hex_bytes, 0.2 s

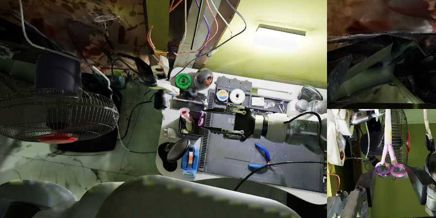R 111 770 162, -97 17 16, -16 2 -99, 43. L -451 813 419, 39 82 42, 74 0 -68, 101. Camera 974, 0 97 24, 100 0 0

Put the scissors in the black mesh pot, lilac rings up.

90A81083E7EC8497F2FFF800800800800800800000
